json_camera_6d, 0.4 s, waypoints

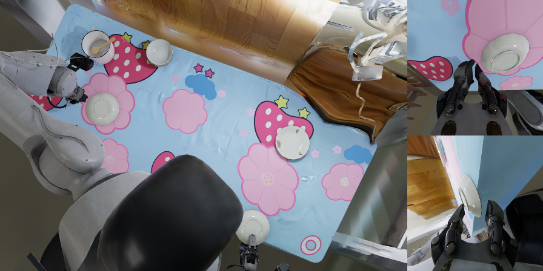R 154 343 1426, 15 -77 62, -10 61 78, 49. L -414 -125 1467, 1 15 99, 91 41 -7, 0. Camera 1470, 0 -15 -99
{"right": {"position": [0.154, 0.343, 1.426], "rotation": [0.984, 0.179, -0.011, -0.102, 0.612, 0.785], "gripper": 0.049}, "left": {"position": [-0.414, -0.125, 1.467], "rotation": [0.418, -0.898, 0.136, 0.908, 0.412, -0.069], "gripper": 0.000}}

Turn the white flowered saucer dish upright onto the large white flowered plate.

{"right": {"position": [0.154, 0.343, 1.426], "rotation": [0.984, 0.178, -0.015, -0.098, 0.611, 0.785], "gripper": 0.000}, "left": {"position": [-0.413, -0.125, 1.467], "rotation": [0.419, -0.898, 0.135, 0.908, 0.413, -0.071], "gripper": 0.000}}
